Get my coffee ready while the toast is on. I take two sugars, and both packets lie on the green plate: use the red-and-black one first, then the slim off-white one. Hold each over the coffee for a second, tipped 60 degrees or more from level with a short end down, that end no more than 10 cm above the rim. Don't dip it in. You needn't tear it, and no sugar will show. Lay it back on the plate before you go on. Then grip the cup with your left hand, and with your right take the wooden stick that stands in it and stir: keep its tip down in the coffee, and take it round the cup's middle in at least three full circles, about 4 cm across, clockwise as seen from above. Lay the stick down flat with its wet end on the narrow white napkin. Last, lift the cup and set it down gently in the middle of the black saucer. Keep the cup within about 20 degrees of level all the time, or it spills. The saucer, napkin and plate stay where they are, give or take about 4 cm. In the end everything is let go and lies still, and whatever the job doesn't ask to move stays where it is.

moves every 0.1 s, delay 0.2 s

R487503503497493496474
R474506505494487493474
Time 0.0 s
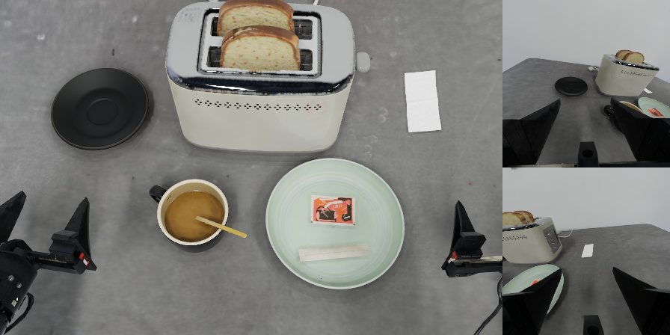C563 R570647316493521597599509505089 L439645314520520596596478485088

R468504507494483491485
R469500508496484490500
R470501508496483490500
R471501508496483490500
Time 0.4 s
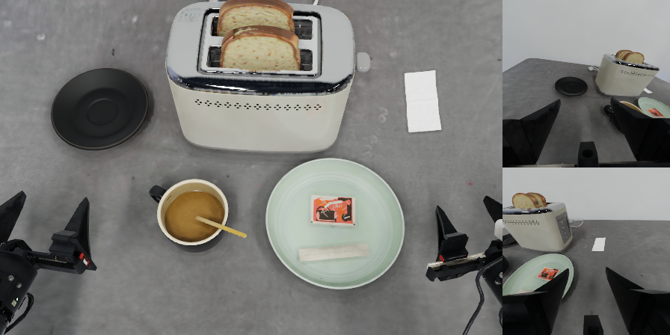C563 R560652317479532592598503521063 L439645314520520596596478485088

R473502507495483490500
R472502506495482490500
R474504505495482490500
R475505505494481491500
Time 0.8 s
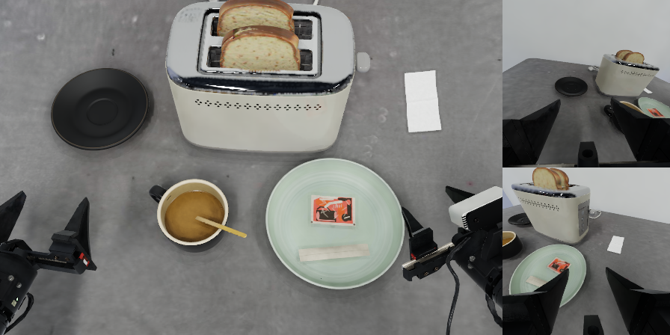C563 R549655318465544583591494542063 L439645314520520596596478485088

R477505504494481491500
R478506503493481490500
R480508501493481490500
R482509501492481490500
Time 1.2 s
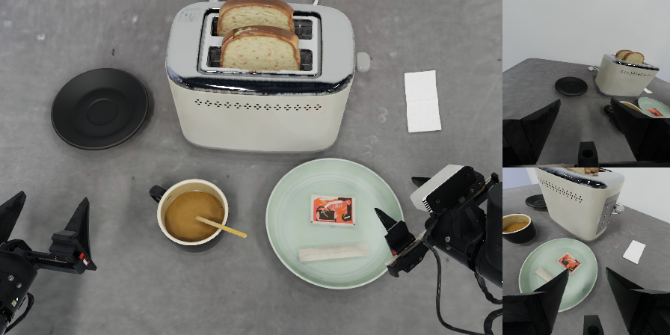C563 R541657319454555569578488562063 L439645314520520596596478485088

R483510500492481490500
R484509500492481490500
R486510498492481490500
R487510498492481491500
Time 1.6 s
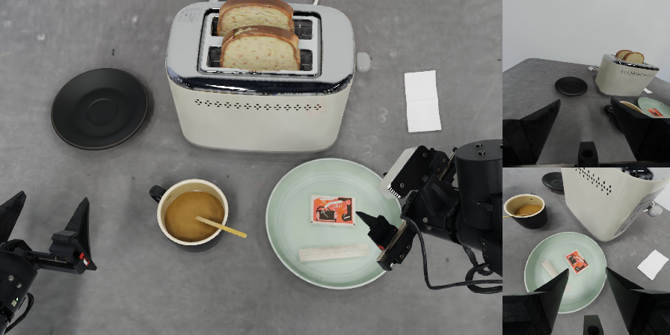C563 R534661320448568552560487579063 L439645314520520596596478485088

R489511497491481491500
R491510497491481491500
R492510496491480490500
R493511495491480490500
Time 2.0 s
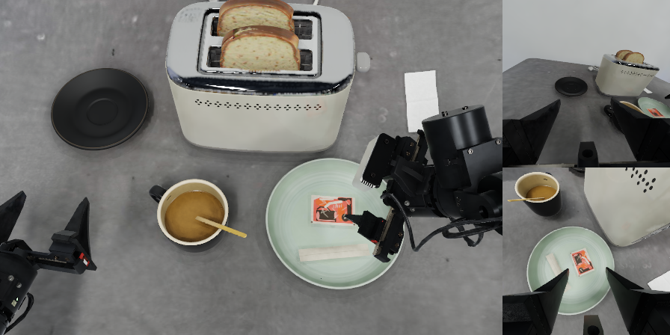C563 R530664320447579533540489591063 L439645314520520596596478485088

R495511494491482491500
R497511494491484492500
R498508494493488494500
R500509495496493497500
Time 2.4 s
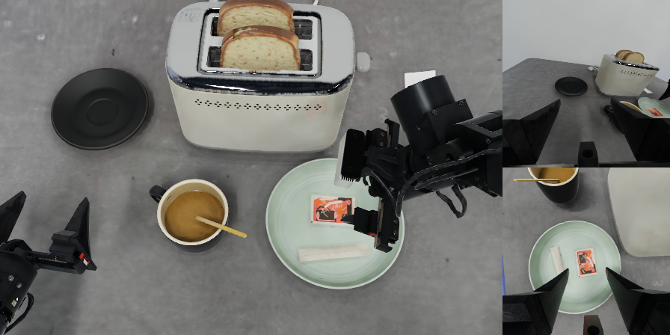C563 R529667319452587513518494598063 L439645314520520596596478485088

R500509496497497499500
R499509497
R499507498
R499504498
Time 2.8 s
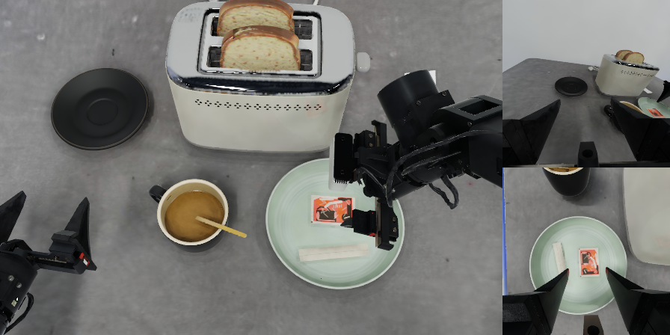C563 R528669318455589506509498600063 L439645314520520596596478485088

R500503498
R500503497
R500503497
R499502497
R499501498
R500501498
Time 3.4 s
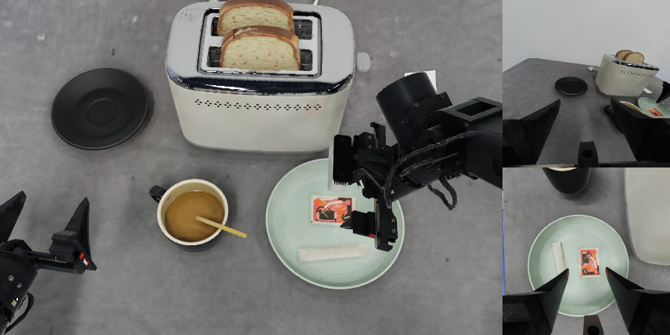C563 R528671318455589506509498600063 L439645314520520596596478485088

hold
hold
hold
hold
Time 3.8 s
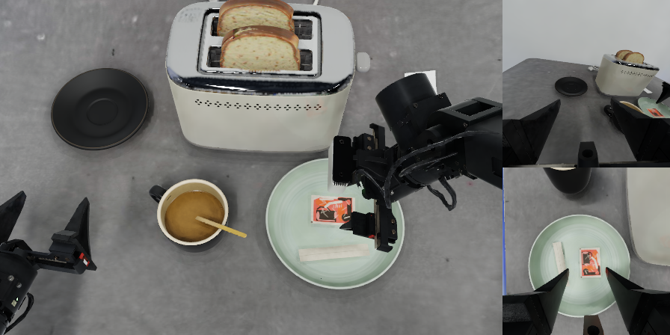C563 R528671317455589505509499600063 L439645314520520596596478485088

hold
R499503501
R499506502500499500500
R500507503501498500500
R499507503
R499506503501498500500
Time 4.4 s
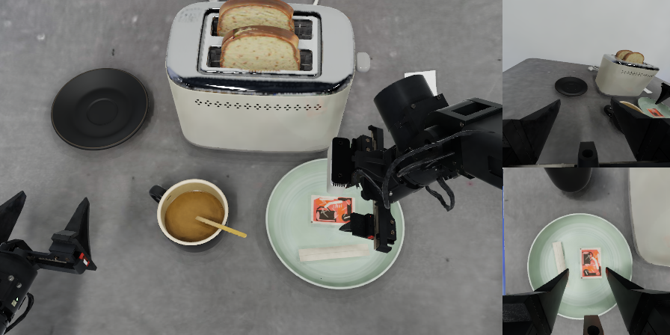C563 R528672317455589504508500600063 L439645314520520596596478485088

R499507503
R500507503500498501500
R500506504
R500506503
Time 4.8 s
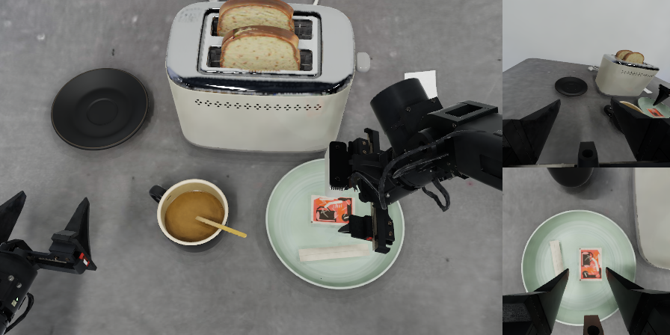C563 R528675318455589503506500600063 L439645314520520596596478485088

R499506503501499500500
R500505503
R500505502
R500506501
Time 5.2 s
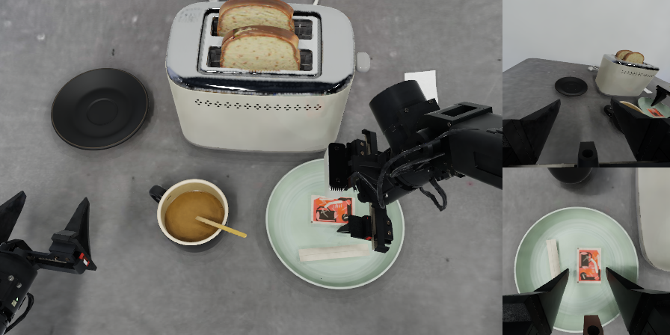C563 R528677318454589502504500600063 L439645314520520596596478485088

R500507501
R501507501
R500500500
R500500500500500500500
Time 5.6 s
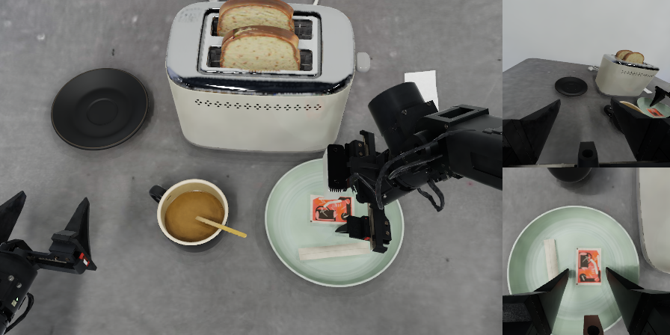C563 R527678319453588503504499600063 L439645314520520596596478485088

hold
hold
hold
R501501499500500500460
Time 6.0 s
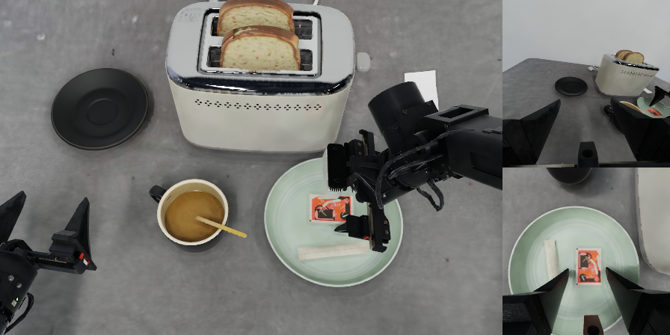C563 R527678319453588503504499600063 L439645314520520596596478485088

R501501500500500500460
R500501500500500500460
R500500501500500500460
R500500501500500500460
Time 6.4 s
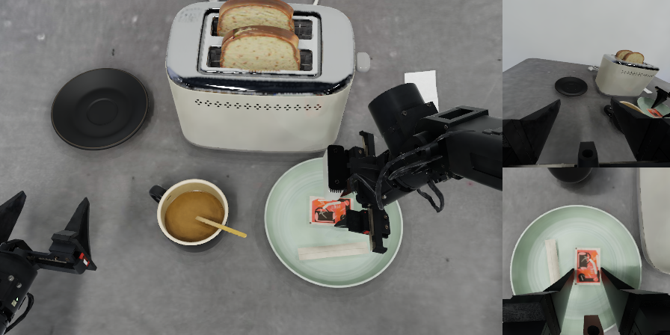C563 R527678319453588502503499600044 L439645314520520596596478485088

R500500501500500500460
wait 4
R505484496
R510469492
R503456492502498498490
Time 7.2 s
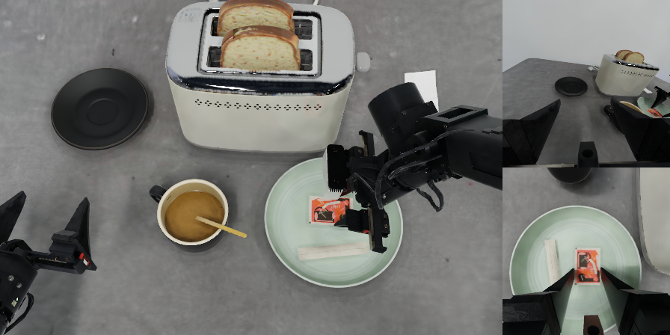C563 R527678319453588502503500600044 L439645314520520596596478485088

R494455492504496496490
R485461493507492492490
R483466494509490490490
R480472496511489488490
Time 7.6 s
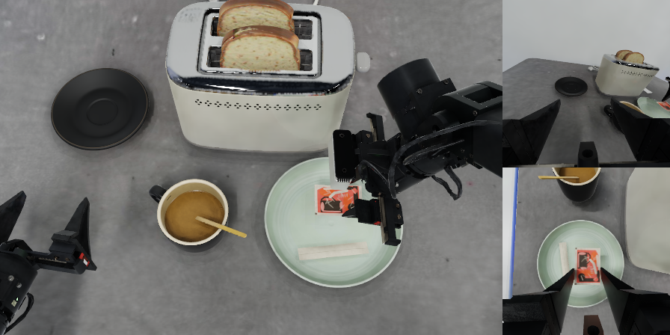C563 R527663317455589505499495600044 L439645314520520596596478485088

R479474498512489488490
R477477499513489487490
R476480500513489487490
R475484500512488487490
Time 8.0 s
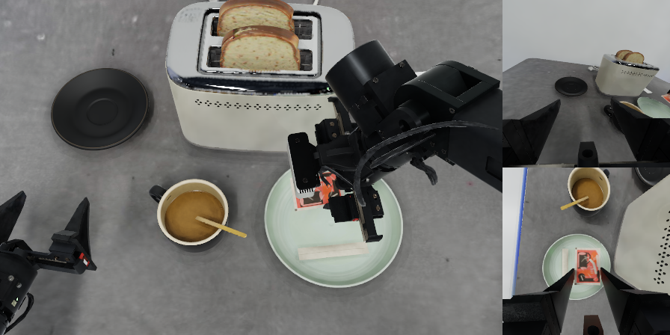C563 R519652317467594512482482597044 L439645314520520596596478485088

R475485501512488487490
R476488501513488487490
R476489501513488488490
R477492501513488488490
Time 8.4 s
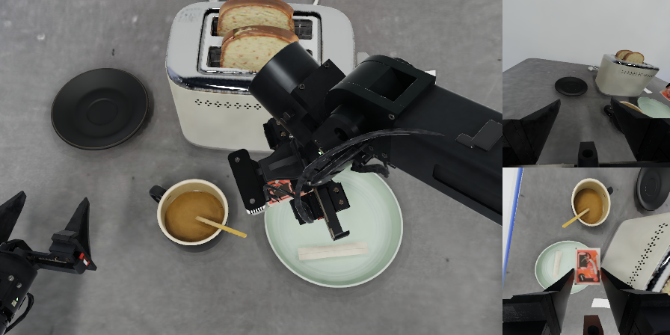C563 R509646318479595522463471589044 L439645314520520596596478485088

R477493502514488488490
R478495502514488487490
R479496502514488487490
R481498502513488488490
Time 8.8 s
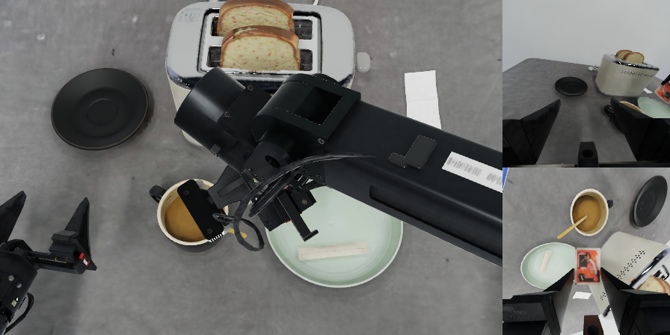C563 R500643319489593535445465576044 L439645314520520596596478485088

R482499502513488488490
R483499502514488488490
R483500502514487488490
R484500502514487488490
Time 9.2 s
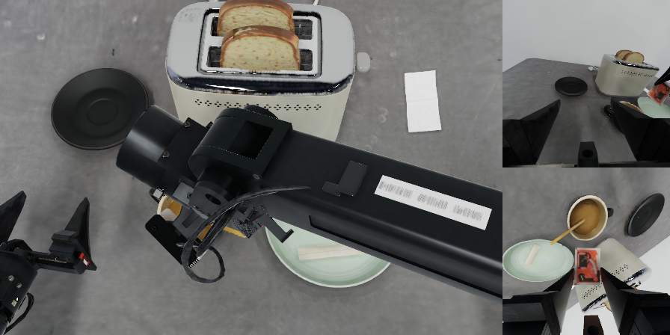C563 R493643320497588548428465560044 L439645314520520596596478485088

R485500503514487489490
R487500503515487489490
R488501502514487489490
R492500502510492492490
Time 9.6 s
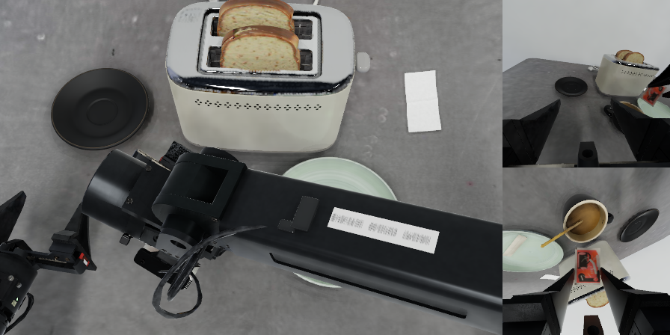C563 R488643321500579561414469541044 L439645314520520596596478485088

R493500502509493493490
R494500502509493493490
R494501502509493493490
R493501500507495495490
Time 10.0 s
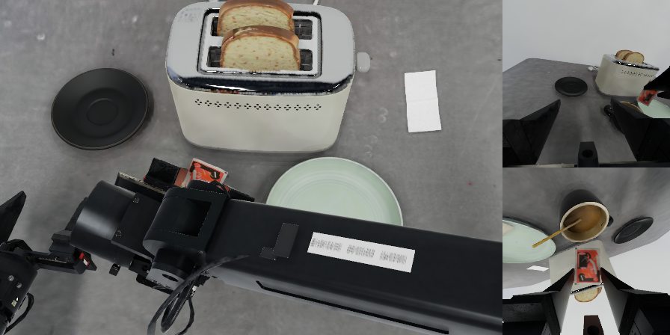C563 R485644322501572570407475527044 L439645314520520596596478485088

R493501500505496497490
R494502500504498498490
R496500501
R498499501
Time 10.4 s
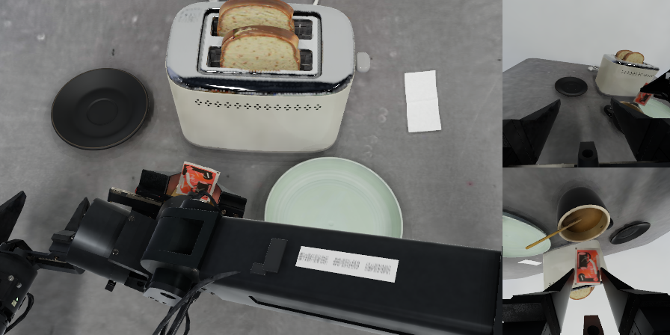C563 R483644322500567574404479519044 L439645314520520596596478485088

R499497501
R499497501
R499498501
hold
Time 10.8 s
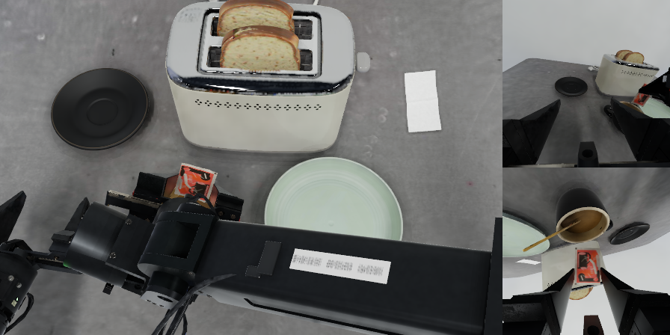C563 R482645322500566575404480518044 L439645314520520596596478485088

hold
hold
hold
hold
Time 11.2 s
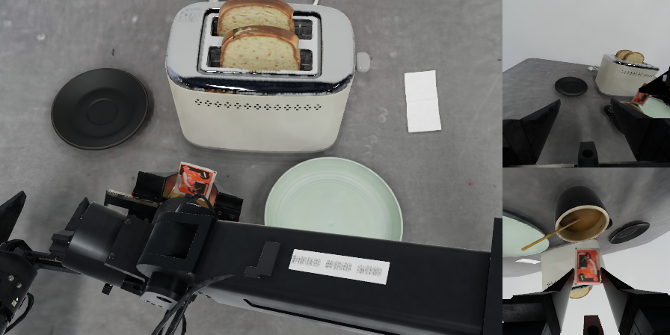C563 R482644322500565576404479518044 L439645314520520596596478485088

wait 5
R506502500
R512503501
R523505501495504504490
R530506502491509509490
R533509502487513513490
R533510499486514513490
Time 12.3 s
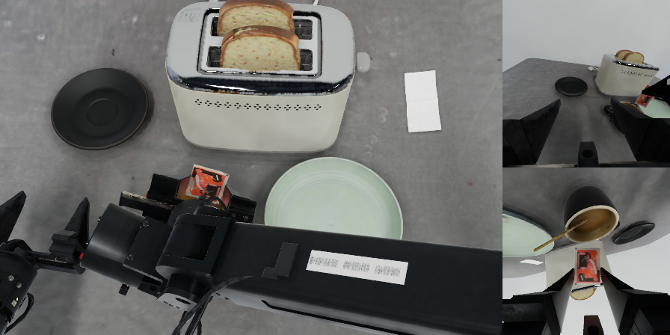C563 R487646322501567574405478521044 L439645314520520596596478485088

R531511497485514514490
R531510497485514514490
R529510497485514514490
R529510496486514514490
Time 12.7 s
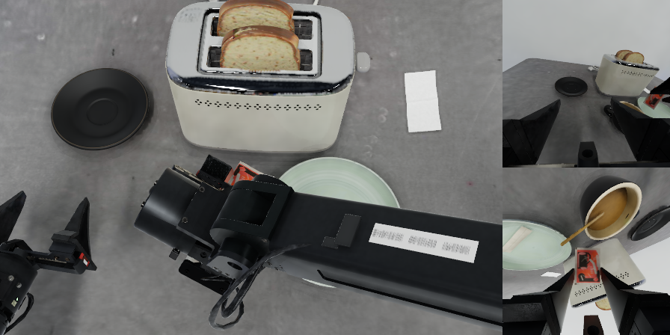C563 R500650322501578562414469541044 L439645314520520596596478485088

R528511495485514514490
R526510496485514514490
R524510496486514514490
R524511495486514514490
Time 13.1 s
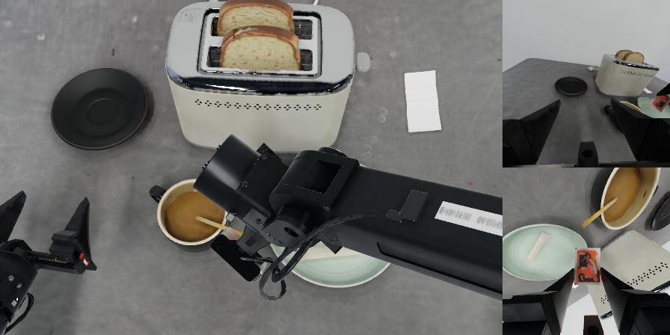C563 R511654321498587549429464561044 L439645314520520596596478485088

R522511496485514515490
R520510497486514515490
R517510496486513515490
R516510496486513515490
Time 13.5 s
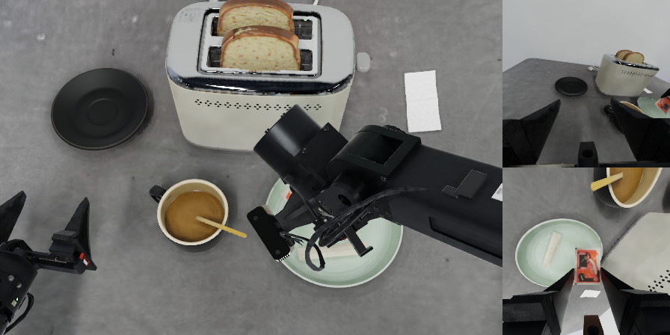C563 R520659319491593535447466578044 L439645314520520596596478485088

R514511497486514515490
R513511497486514515490
R510511497486513515490
R508512497486513516490
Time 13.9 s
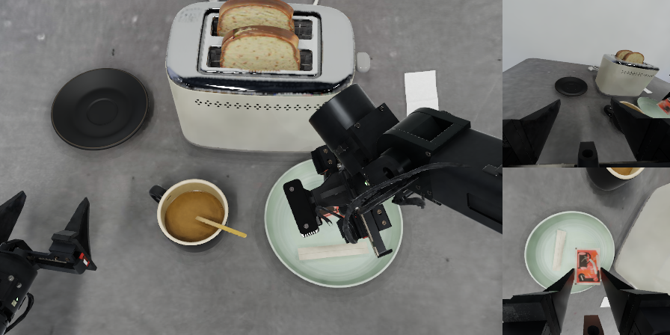C563 R527664318481596522468473591044 L439645314520520596596478485088

R505513498486513516490
R503513498485514515490
R499512499485514515490
R497512499486514515490
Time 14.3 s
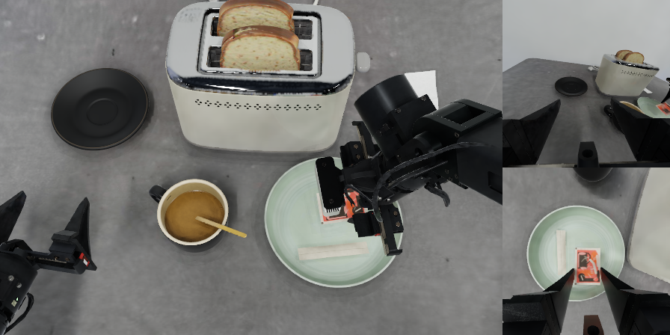C563 R531669318468594511488485598044 L439645314520520596596478485088

R495511500491509511490
R494509501496504506490
R495505500498500503490
R495504499499500503490
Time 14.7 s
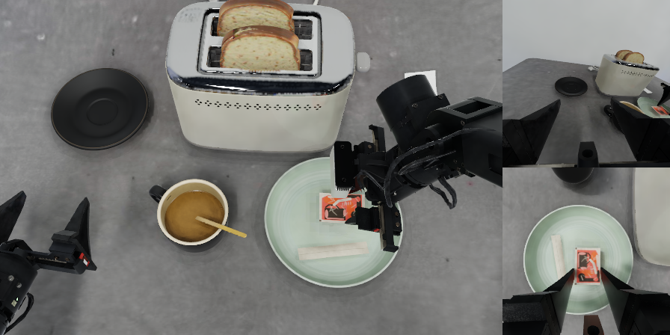C563 R530674318457590504504497600044 L439645314520520596596478485088

R494504499
R494504500
R494505500
R494505499
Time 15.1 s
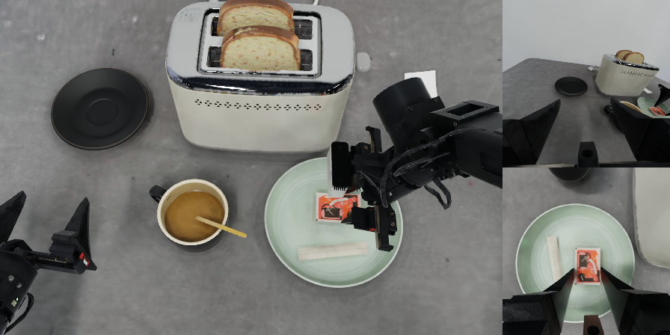C563 R529676319456590504504497600044 L439645314520520596596478485088

R494505499
R495502499
R496500498
R497499497
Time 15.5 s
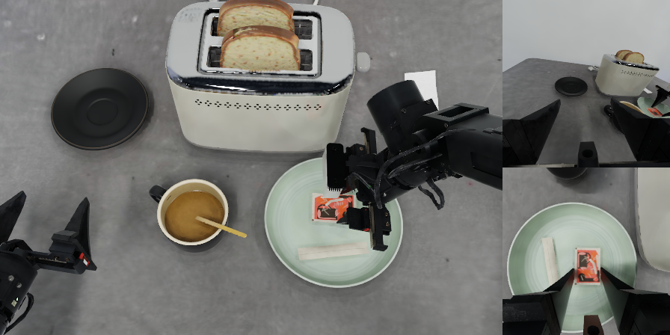C563 R528678320456590504504497600044 L439645314520520596596478485088

R497499497
R497499497
R498499497
R498499497
R499499498
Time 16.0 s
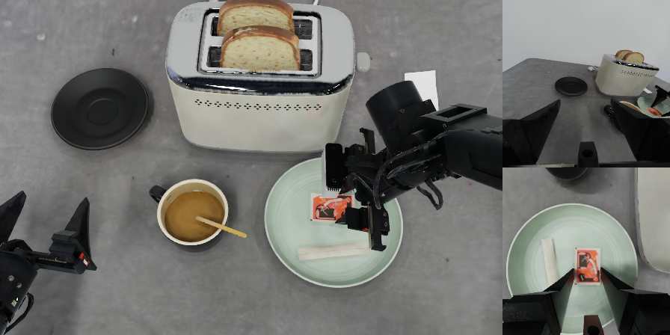C563 R528678320455589504504498600044 L439645314520520596596478485088

hold
hold
hold
hold
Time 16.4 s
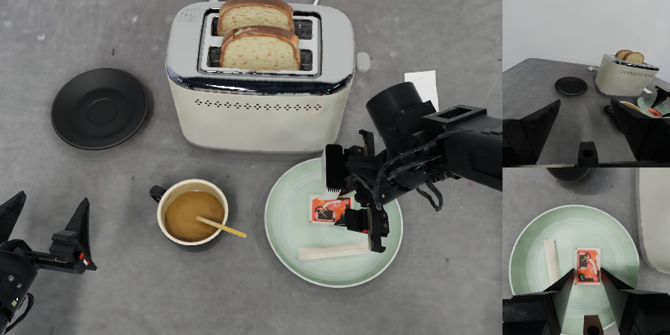C563 R527678319454589503504499600044 L439645314520520596596478485088

hold
R500500500500500500514
R500500500500500500513
R500500500500500500511
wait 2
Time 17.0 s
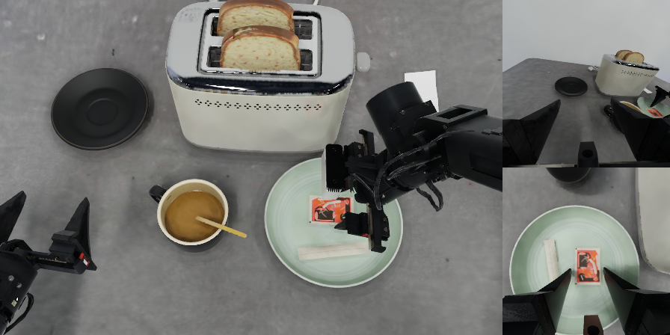C563 R527678319454589503504498600055 L439645314520520596596478485088

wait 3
R499488496
R498475491
R498478486500498496500
R499488483500497492500
R501498482499497489500
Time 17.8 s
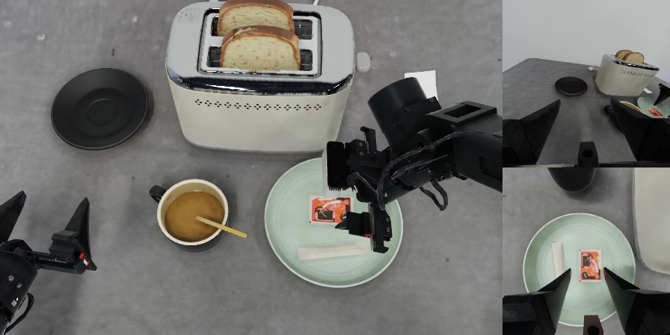C563 R526672317454589504504498600055 L439645314520520596596478485088

R501500484500497488500
R501502487501496487500
R501503489501496486500
R502503491501496486500
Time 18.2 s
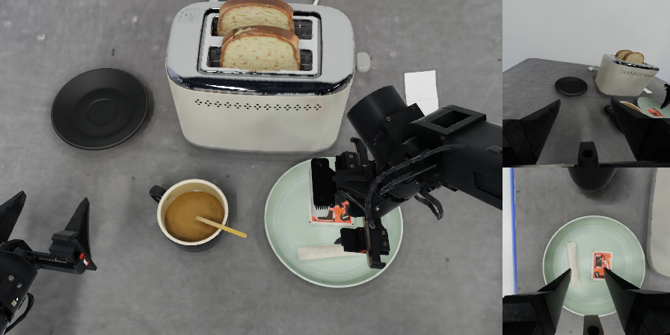C563 R526671310465594501498499600055 L439645314520520596596478485088

R503503491501496486500
R504502495501497491500
R503502496501498492500
R502503496501498491500
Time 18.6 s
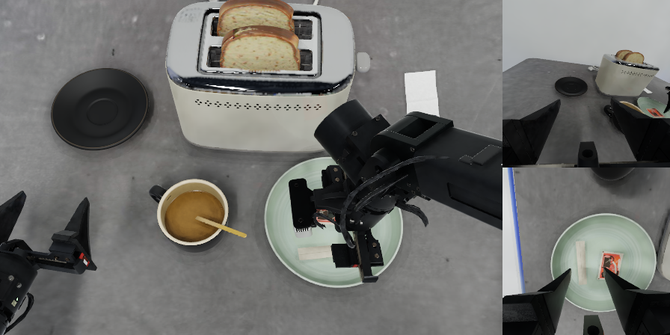C563 R526672306479598500491498600055 L439645314520520596596478485088

R501502496501497491500
R503502495501497491500
R502502495501497491500
R502502496501498491500
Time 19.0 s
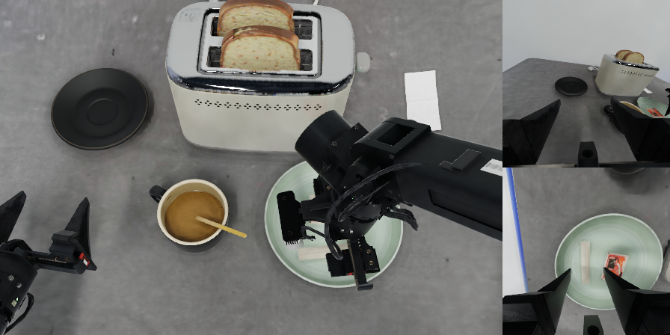C563 R526672304488599500487499599055 L439645314520520596596478485088

R502501498501499494500
R503501500501500497500
R503500501
R503500502
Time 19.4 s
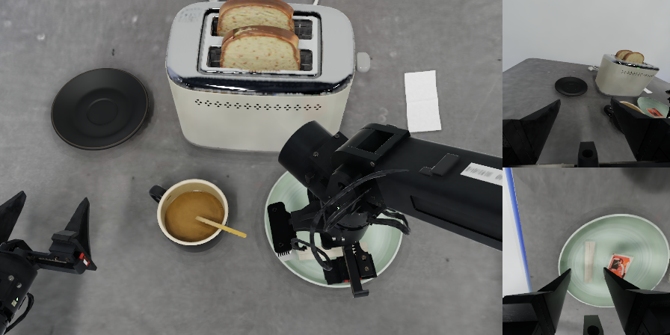C563 R527673303495600500485499599055 L439645314520520596596478485088

R502500502
R502500501
hold
hold
hold
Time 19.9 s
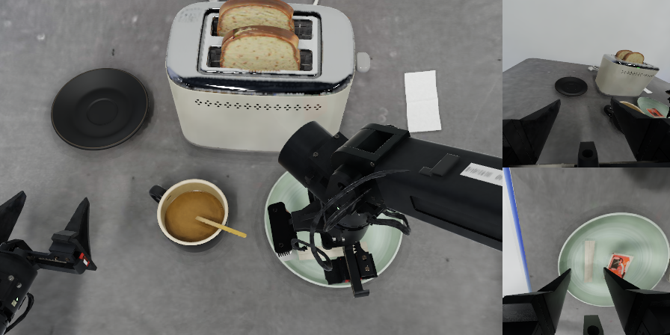C563 R527673303496600501485499599055 L439645314520520596596478485088

hold
R501503501500500500481
R502506502500501500481
R502506503500501500489
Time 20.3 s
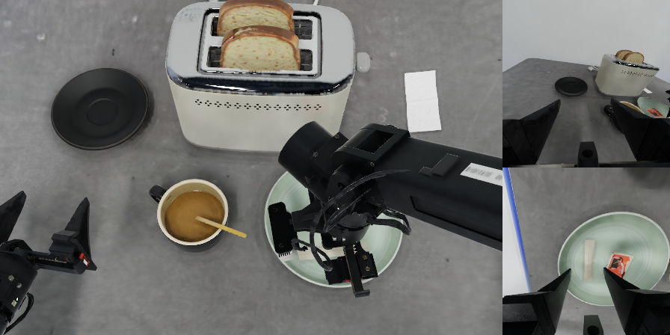C563 R527673303496600501485499599052 L439645314520520596596478485088

R501507504
R501508503
R501508503
R500507503500501500500
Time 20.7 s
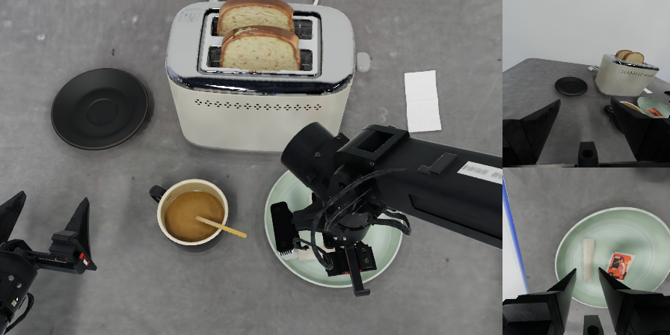C563 R528675304496600501486499599037 L439645314520520596596478485088

R500508503
R500506501
R500506501
R500506501
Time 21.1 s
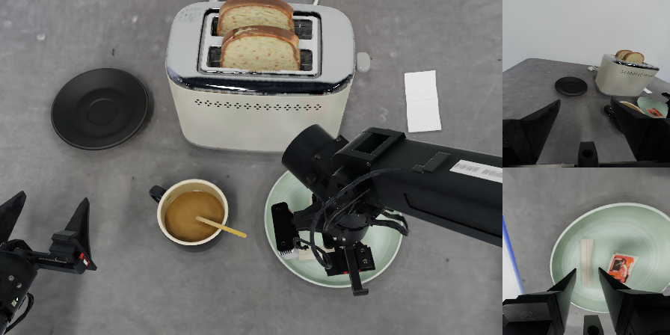C563 R528677304497600500487499599037 L439645314520520596596478485088

R500507501
R500508501
R500508501
R500500500
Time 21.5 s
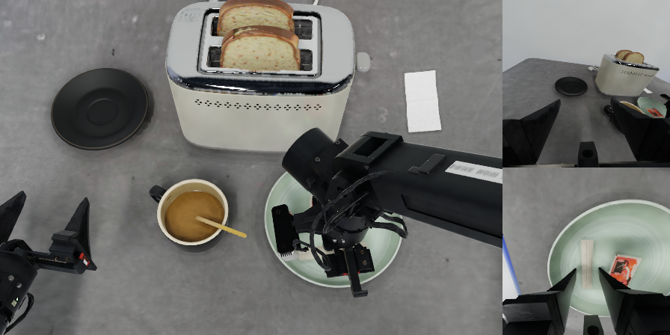C563 R529679304497600500487499599037 L439645314520520596596478485088

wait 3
R500501500500500500463
R500501500500500500463
R500501500500500500477
R500501500500500500486
